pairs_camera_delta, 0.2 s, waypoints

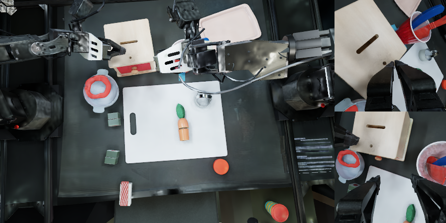R -1 -147 534, -48 -26 84, 86 -32 40, 48. L -134 -181 574, 71 -19 68, 69 38 -62, 0. Camera 706, 0 -13 -99

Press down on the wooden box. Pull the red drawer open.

R: position x=-47 y=+17 z=+39 rotation rx=-1.4 ry=+1.5 rz=+6.3 grip=-1 | L: position x=+5 y=-31 z=+8 rotation rx=-16.1 ry=-1.1 rz=-9.6
